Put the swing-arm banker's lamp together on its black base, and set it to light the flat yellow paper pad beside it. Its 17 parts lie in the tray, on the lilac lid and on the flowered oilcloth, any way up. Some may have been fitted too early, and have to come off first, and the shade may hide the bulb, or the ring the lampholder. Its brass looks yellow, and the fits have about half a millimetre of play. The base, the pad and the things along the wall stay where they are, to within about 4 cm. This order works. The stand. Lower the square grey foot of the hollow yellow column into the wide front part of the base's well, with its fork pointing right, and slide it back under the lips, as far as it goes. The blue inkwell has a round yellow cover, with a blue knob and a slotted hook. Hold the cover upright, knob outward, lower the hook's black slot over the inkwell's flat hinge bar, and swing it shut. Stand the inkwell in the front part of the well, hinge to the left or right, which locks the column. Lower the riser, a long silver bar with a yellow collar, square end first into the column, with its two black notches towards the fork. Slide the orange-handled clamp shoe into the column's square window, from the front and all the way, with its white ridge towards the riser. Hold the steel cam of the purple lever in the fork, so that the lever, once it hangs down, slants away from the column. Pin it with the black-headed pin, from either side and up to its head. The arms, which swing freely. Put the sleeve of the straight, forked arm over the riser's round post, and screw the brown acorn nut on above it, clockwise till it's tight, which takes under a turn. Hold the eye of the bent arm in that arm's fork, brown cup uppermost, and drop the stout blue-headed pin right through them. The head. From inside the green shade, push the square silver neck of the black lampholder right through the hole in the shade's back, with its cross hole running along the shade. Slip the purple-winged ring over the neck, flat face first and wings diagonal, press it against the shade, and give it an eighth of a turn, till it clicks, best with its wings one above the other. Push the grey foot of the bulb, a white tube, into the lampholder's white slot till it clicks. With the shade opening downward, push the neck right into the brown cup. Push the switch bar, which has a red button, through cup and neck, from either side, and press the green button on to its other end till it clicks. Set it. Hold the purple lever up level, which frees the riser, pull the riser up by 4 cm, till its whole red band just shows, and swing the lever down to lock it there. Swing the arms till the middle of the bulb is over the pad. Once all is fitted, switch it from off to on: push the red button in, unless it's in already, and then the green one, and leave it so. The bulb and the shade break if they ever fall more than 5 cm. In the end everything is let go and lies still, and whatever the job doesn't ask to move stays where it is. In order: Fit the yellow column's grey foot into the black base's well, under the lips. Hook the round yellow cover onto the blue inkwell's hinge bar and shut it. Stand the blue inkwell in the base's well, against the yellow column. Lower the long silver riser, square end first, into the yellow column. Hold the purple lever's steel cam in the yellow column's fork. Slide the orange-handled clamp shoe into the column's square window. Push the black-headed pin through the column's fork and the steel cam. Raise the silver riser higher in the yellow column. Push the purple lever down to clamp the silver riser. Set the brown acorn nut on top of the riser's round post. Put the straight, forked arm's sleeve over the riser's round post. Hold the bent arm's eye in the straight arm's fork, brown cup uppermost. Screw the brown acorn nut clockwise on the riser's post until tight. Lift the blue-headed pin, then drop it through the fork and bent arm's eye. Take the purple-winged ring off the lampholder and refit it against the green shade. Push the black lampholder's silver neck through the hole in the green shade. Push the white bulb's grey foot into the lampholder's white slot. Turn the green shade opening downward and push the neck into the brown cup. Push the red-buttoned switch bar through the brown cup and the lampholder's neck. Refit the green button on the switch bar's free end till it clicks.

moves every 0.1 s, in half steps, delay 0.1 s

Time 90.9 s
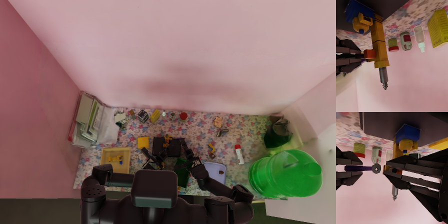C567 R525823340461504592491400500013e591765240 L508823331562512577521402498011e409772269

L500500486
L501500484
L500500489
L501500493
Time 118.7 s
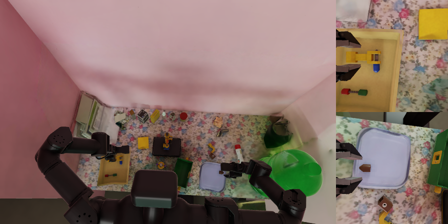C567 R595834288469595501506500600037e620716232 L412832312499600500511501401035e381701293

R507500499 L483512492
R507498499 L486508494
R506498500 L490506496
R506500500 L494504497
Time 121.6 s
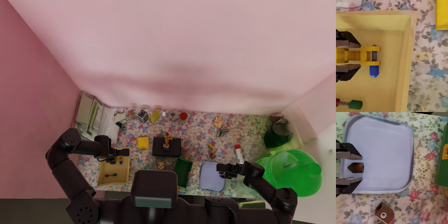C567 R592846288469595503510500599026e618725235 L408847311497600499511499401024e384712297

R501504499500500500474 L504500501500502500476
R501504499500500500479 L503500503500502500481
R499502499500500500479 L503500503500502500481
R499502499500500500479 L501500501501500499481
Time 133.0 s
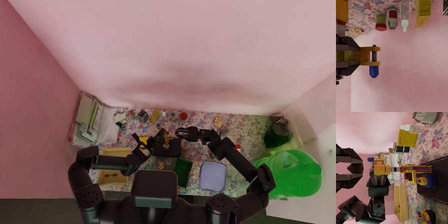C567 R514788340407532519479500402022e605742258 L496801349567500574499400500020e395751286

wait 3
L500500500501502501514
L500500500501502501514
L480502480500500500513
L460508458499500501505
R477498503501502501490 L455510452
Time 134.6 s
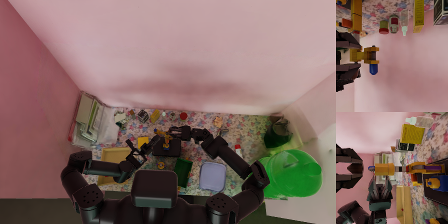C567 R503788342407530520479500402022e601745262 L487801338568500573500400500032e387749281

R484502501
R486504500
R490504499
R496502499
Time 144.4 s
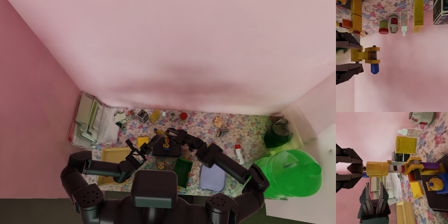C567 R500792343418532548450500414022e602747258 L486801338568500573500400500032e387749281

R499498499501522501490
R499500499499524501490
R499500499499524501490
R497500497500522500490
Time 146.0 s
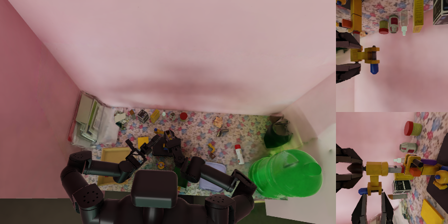C567 R500792343469532590406501467022e592761253 L486801338568500573500400500032e387749281

R497502500499526501490
R497502500499524501490
R496500501501524501490
R496500501501516501490
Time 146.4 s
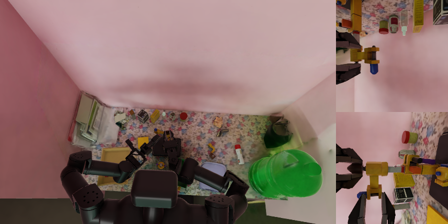C567 R501792343488531594401501487022e584767253 L486801338568500573500400500032e387749281

hold
hold
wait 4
R501500499500500500514
R501500499499498499514 L501498499
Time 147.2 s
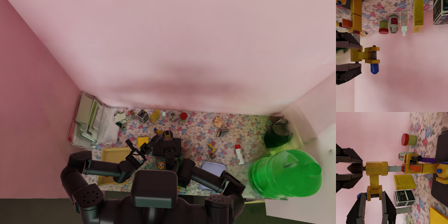C567 R500792344490531595401500490022e582768253 L486801338568500573500400500032e387749281

R506492472499500499512
R510480445
R530500445487506504527 L504480501489498509510
R552524462475512509526 L508460503479498518510
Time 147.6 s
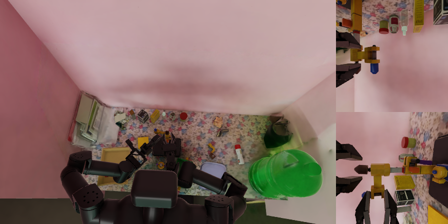C567 R502791337491533594400500491038e584767250 L487801338568502573502400502034e386749282

R545518486482510507518 L508454506486500511507
R547518490483510506500 L507460507486500511500
R557528489476514510500 L508470506479500518500
R549522493482512507500 L510466507486500511500
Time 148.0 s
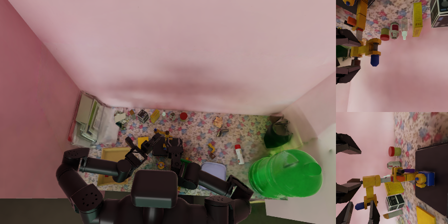C567 R512796333496548588400493500060e590765247 L488795339566521572513402516042e383742284

R549522493482512504500 L509472508487500513500
R558528487475516509500 L508484506479500518500
R549520493482512507500 L511478506484500513500
R549520493483512506500 L516478507487500513500
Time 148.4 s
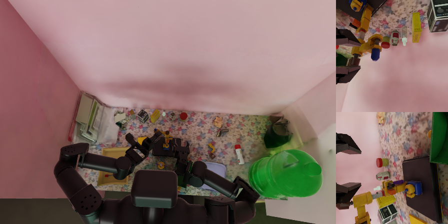C567 R522801331502561579401488511060e594762244 L489792339562538568524408529042e383736288

R557530489475514509500 L514488506480500517500
R551522494480512506500 L514482506486500511500e510492513
R552520496482514504500 L514480508487500513500e511496511
R559530489475516509500 L513494501479500518500
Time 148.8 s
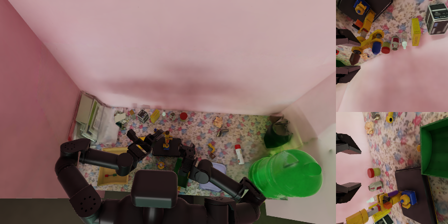C567 R531806329504572569403485521060e599758243 L491790340556553563534415541042e386732292

R552522493482512504500 L516488504484500513500
R554522494482512504500 L516480507486500511500
R557530489475514509500 L513488504480500517500e524496518
R552522496482512504500 L513482510487500513500e520506511
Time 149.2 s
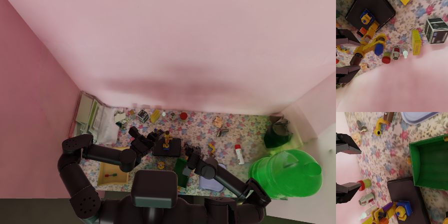C567 R541812326506583555407485533060e602754242 L492789340549569554544427553042e390730296

R552520496482512504500 L514490506484500513500
R558528490476516510500 L514494503477500517500
R552518498483514506500 L516484510486500511500e527502516
R551520497482512504500 L516482510487500513500e530508513
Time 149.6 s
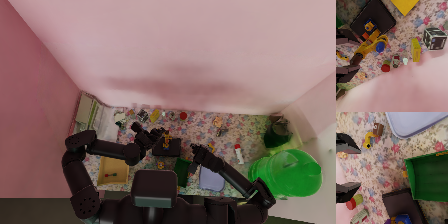C567 R553818324506591540412486546060e606749242 L494787342539580545552441562042e396729301

R557526491476514507500 L514498500477500517500
R554518500483512506500 L518490504486500511500
R552518498483512506500 L513486510487500513500
R559526491476514507500 L510490504479500518500e542504517
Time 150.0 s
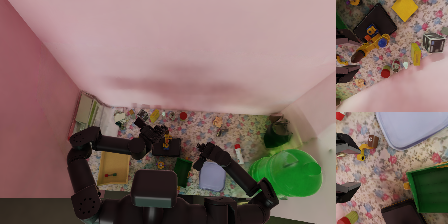C567 R562824322504597524417489555060e607747243 L495787341529590532557457570042e403728304

R552520498482512504500 L514486508484500513500e535516510
R551518500482514504500 L518494504483498511500
R551522494477514509500 L513496501482500516500
R547520496482512507500 L516488507484500513500
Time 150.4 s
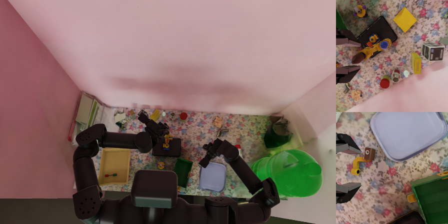C567 R572828320501599510422494563060e608746245 L497786342519596521561472574042e409728306

R535520499487510504500 L511488506486500511500
R524522499489506503500 L510490504489500511500e533496510
R518520499492504503500 L510492504492500509500e530498507
R514516500494504503500 L511496503492500506500
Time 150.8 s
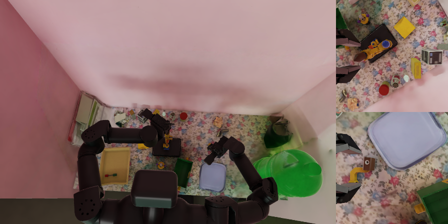C567 R579833319498600500426499568060e606746248 L498784343510599511562485577042e416725309

R510512499494504503500 L507498501492500506500
R506510500494504503500 L506496503494500506500
R503504503 L504498501
L506504500494502506500
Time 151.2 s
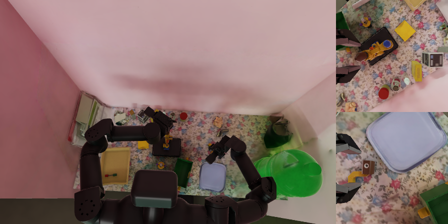C567 R581835318497600496428500570060e606747249 L499784343507600507562491578042e420724310

L506510500489500509500
L508512500489500509500
L507510501493500507500
L506504500
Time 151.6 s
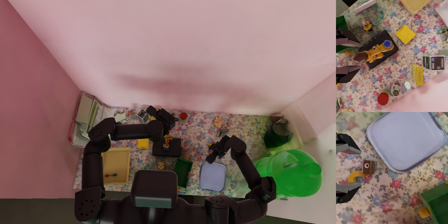C567 R581835319497600496428500570060e605747250 L500786343501600500562500578042e424724311

hold
hold
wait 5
R499528499 L501506499504500507500
R497552497 L503508497509500511500
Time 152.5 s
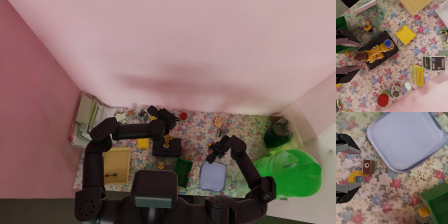C567 R581836319497600496428500570060e605748250 L500786343499600500563500578042e425723311

R497546494 L504506499507502510500
R500536497 L504506499509500511500
R501532501 L503510500511500511500
R499526499 L504508499509500508500
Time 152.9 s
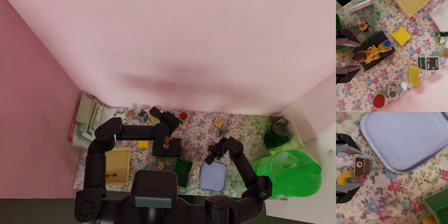C567 R580845318496600496428500570060e602751251 L500788343491599506562501578042e430722311

R500516500 L500512500507500507500
R501512501 L499516501506500506500
R500510500 L500518500503500506500
R500508500 L499516501e513492501
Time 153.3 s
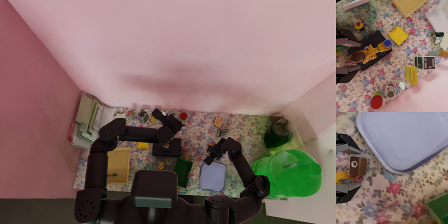C567 R580848318496600496428500570060e601752252 L501791343486599510563501578042e433722311

R503506500500500500460 L500514500e507494501
R503502500500500500460 L497510506
R501500501500500500460 L499514504
R501500501500500500460 L499512501
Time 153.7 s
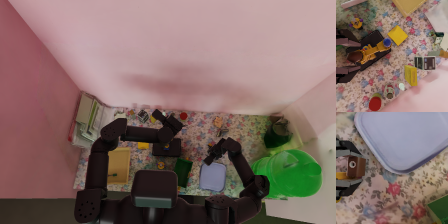C567 R580849318496600496428500570044e601752253 L500793343485598510562501578042e434722311

R501500501500500500460 L500508500501500501460
R500500500500500500460 L500502500503500500460
L500502500501500499471
L500502500500500500479
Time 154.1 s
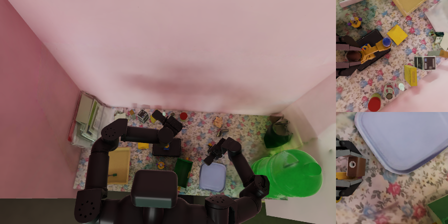C567 R580849318496600496428500570044e601752253 L500794343485598511563501578022e434722311

L500502500500500500479
L500502500500500500479
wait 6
L500502500494500494490
L500500500490500487490
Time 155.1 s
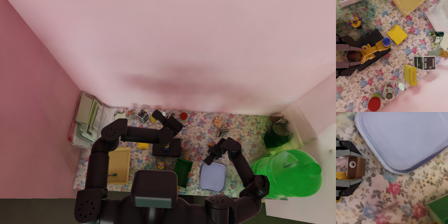C567 R580849318496600496428500570044e601752253 L501794343487599510563501578022e433723311

L496500501489498486490
L497500500489498486490
L499500499493514490490
L497502500497528497490
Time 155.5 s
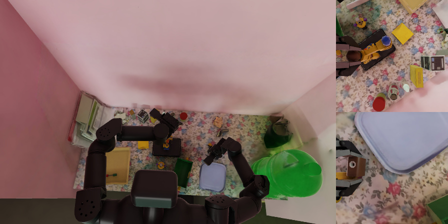C567 R580849318496600496428500570044e601752253 L501794343495600504564500577022e429724311

L497502500500534500490e480506497
L496500501500534500490e480506497
L497502500499532499490
L496500501500532500490
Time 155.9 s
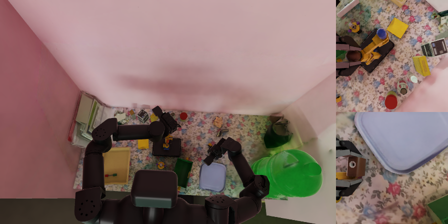C567 R580849318496600496428500570044e601752253 L501794343497600504581500559022e425725310

L496500501500532500490
L496500501500534500490
L497500503500534500490
L497502503501532501490
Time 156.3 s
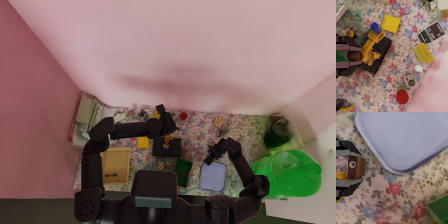C567 R580849318496600496428500570044e601752253 L501794343499600505594500534022e422723311

L497502503501532501490
L496500501500532500490
L496500501500532500490
L497500503500532500490
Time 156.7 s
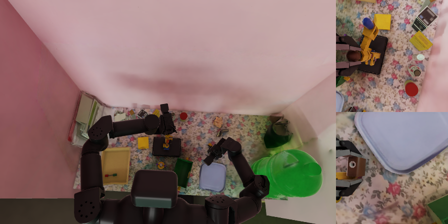C567 R580849318496600496428500570044e601752253 L501794343500600505599499510022e422721311

L497502503501532501490
L497500503501532501490
L499500501500532500490
L500500503500532500490
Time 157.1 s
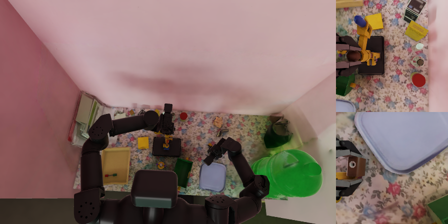C567 R580849318496600496428500570044e601752253 L500794343501600505599499489022e423719311

L500502503501534501490
L499502501501534501490
L499502501501534501490
L499500501501534501490
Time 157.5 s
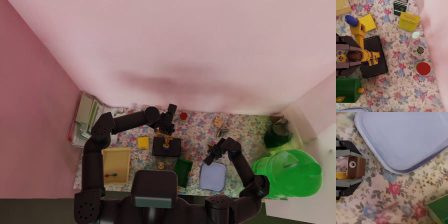C567 R580849318496600496428500570044e601752253 L501795343503600505594499465022e426717312

L499500501501536501490
L500500503500536500490
L500500503500536500490
L500500503501534501490
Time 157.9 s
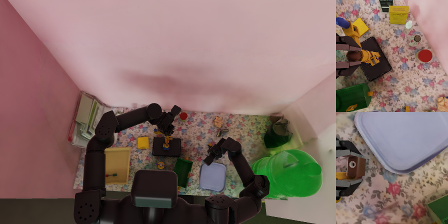C567 R580849318496600496428500570044e601752253 L500795343505600503579498439022e432714312

L501500501501532501490
L501500501500530500490
L500500500500526500490
L500500500500524500490
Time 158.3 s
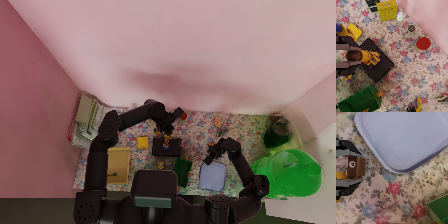C567 R580849318496600496428500570044e601752253 L500795343505600503564499423022e436713312

L503500500500522500490
L503500500501522499490
L503500500501522499490e504474501
L500500497500522500490e504466501
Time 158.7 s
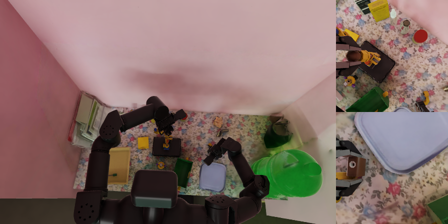C567 R580849318496600496428500570044e601752253 L500795343506600502552498415022e438712312

L496500504503522503490
L500500503503522503490
L500500500501522501490
L500500497503522500490
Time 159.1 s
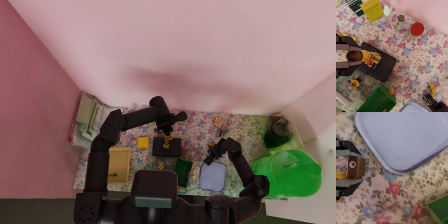C567 R580849318496600496428500570044e601752253 L500795343506600501539498408022e439708312

L500500500503524500490e499468499
L499500501500526500490e500466500
L496500504501530501490
L499500501503532500490
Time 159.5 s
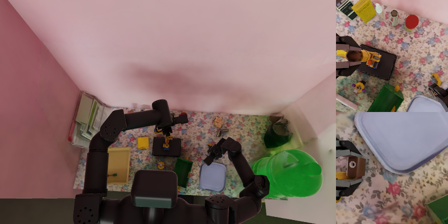C567 R580849318496600496428500570044e601752253 L500795343507600499522498402022e438703312

L497500500503534500490
L496500501501536501490
L497500503501536501490
L497500503501538501490e486494500
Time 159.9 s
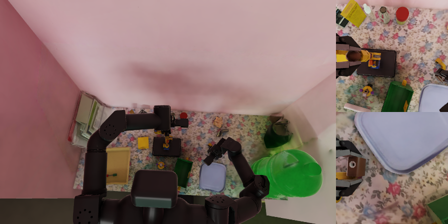C567 R580849318496600496428500570044e601752253 L500795343506600498494499400022e437699312

L497500500501538499490e483498500
L501502499500536497490
L499502501500538500490
L496500501501538501490
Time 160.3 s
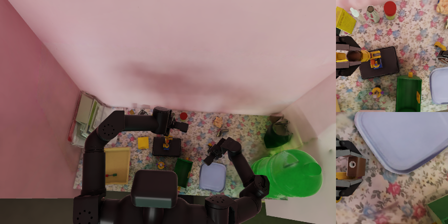C567 R580849318496600496428500570044e601752253 L500795343507600496470499405022e435698312

L496500501503538500490e483504500
L497500500501538499490e480510503
L501500499499536499490
L500500500500538500490
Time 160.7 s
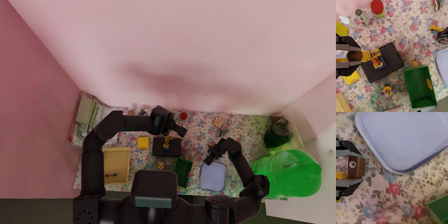C567 R580849318496600496428500570044e601752253 L500795343505600495442499419022e432697312

L497500503501538499490
L499500501501536499490e486514503
L497500503500536500490e486520503
L503500500499536499490
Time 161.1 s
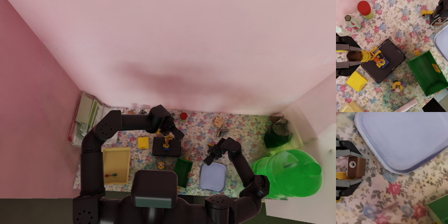C567 R580849318496600496428500570044e601752253 L500795343503600495422499438022e431698312

L501500501499536499490
L501500501500538500490
L501500501501538499490
L501500501501536499490e496524501
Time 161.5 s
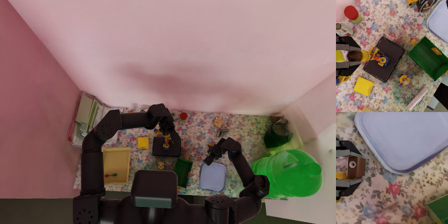C567 R580849318496600496428500570044e601752253 L500795343502600494408500462022e431701313

L501500501500536500490e497530503
L503500500497534497490
L503500500499536499490
L503500500501536499490
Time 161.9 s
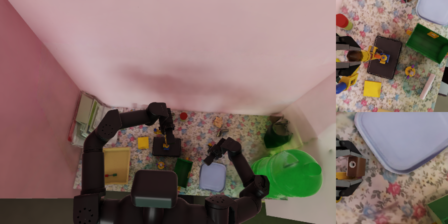C567 R580849318496600496428500570044e601752253 L499796343501600493401500484022e431704313

L504500501501536499490
L501500501500534500490e516526499
L503500500500520500490e508524500
L506500500
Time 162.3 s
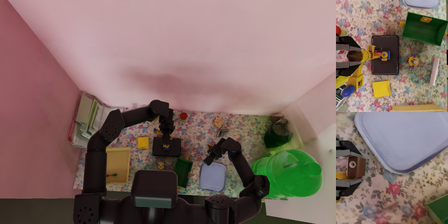C567 R580849318496600496428500570044e601752253 L500796343499600493400500509022e435707313

hold
hold
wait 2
L501500499500500500519
L500500497500500500519
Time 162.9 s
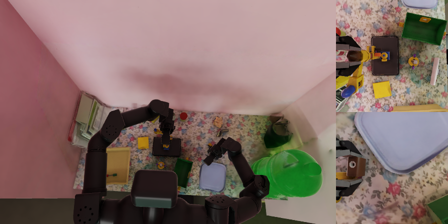C567 R580849318496600496428500570044e601752253 L500796343499600493400500509023e435708313

L500500497500486500517
L500500500500472500506e472512500
L499498501500466500500e469514500
L501500496500464500500
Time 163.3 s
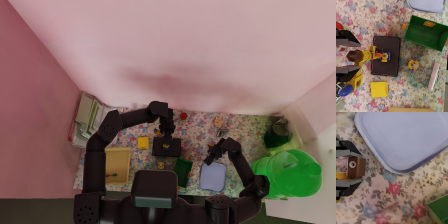C567 R580849318496600496428500570044e601752253 L500796344499600494400499496040e432709313

L500498494500464500500
L499498496500466500500
L499496499500466500500
L501496499501464501500
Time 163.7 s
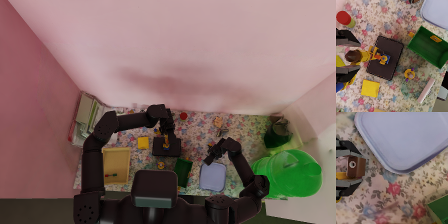C567 R580849318496600496428500570044e601752253 L500796343501600494406499467040e428710313

L500496500501464501500
L500496497500466500500e490512499
L500496500500464500500e490514499
L501500496500464500500
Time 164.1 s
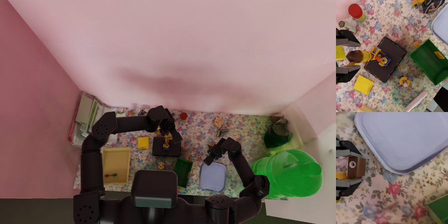C567 R580849318496600496428500570044e601752253 L500796343501600496416498446040e426710313

L503500494500464500500
L501498496500466500500
L503498497501466501500
L504498496501466501500
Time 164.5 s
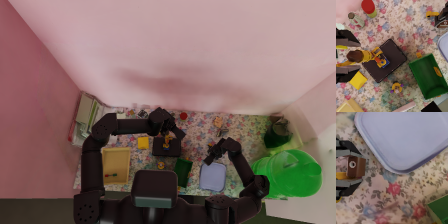C567 R580849318496600496428500570044e601752253 L499796343501600497433498426040e426712313

L506500494500466500500
L504500496500464500500
L503500494500464500500
L506498494500466500500
